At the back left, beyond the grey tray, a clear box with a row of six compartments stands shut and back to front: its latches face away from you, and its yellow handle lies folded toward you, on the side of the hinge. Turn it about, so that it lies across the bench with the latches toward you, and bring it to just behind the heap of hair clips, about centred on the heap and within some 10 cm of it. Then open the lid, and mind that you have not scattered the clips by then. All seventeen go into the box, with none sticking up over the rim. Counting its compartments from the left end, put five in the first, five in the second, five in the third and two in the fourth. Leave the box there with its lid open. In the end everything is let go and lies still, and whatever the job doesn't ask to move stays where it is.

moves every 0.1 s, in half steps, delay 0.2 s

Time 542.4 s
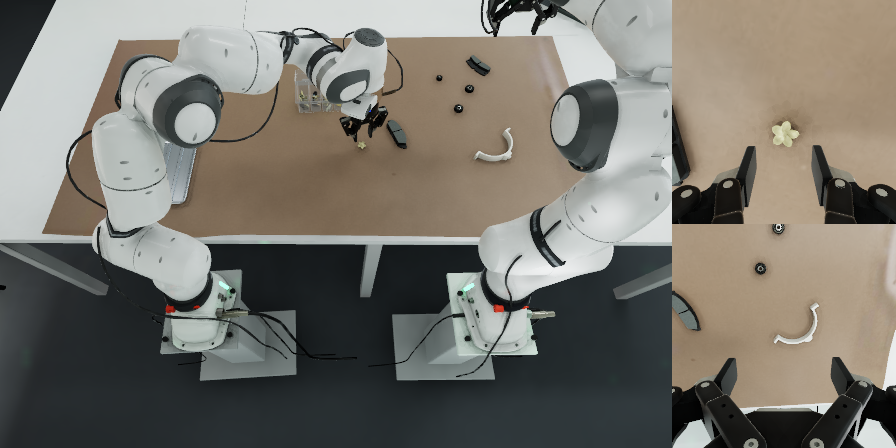C564 R605665455506600493600494496087e602605341 L516735437500600500405500469046e426625371

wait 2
L500518500
L500530500
L500540500
L504534500
L508534502
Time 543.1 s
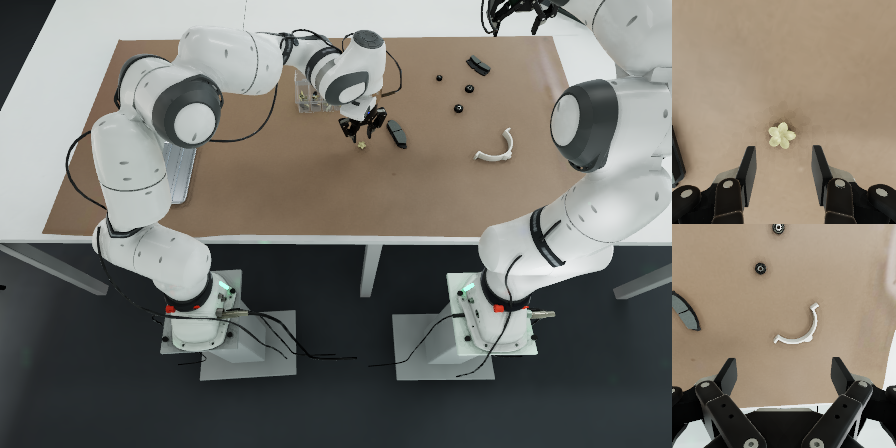C564 R605665455506600493600494496087e602605341 L515737436500600501405500468046e426624371

L512534504
L512536504
L514538503
L514538505
L516538505
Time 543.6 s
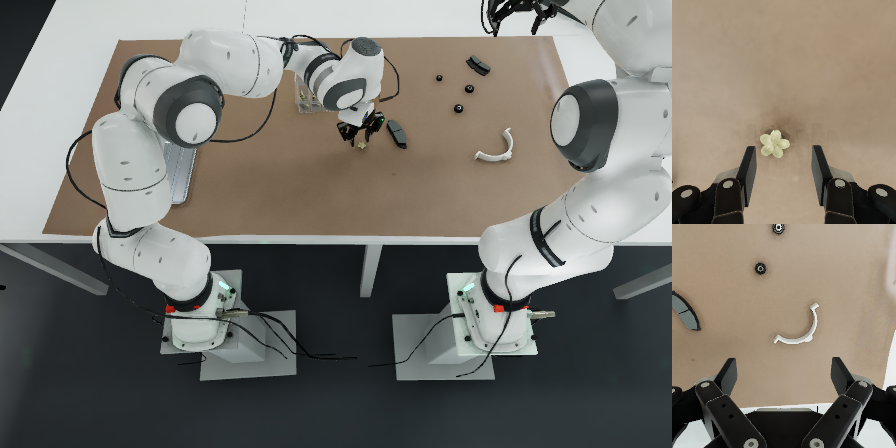C564 R605665455506600493600494496087e602605341 L514740436499600501405500468046e426625371

L516536505
L516530505
L516524505
L514520505
L514518505
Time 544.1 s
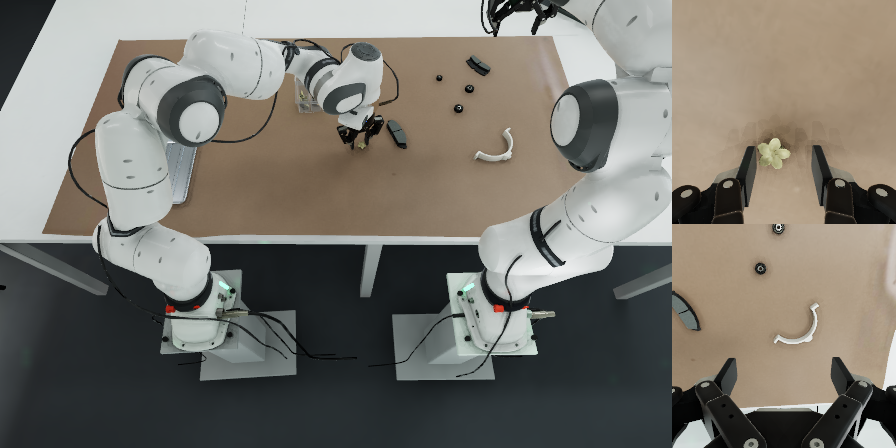C564 R605665455506600493600494496087e602605341 L514744436499600501405500468046e426626373

L514516505
L514512505
L514510505
L514508505
L512506506
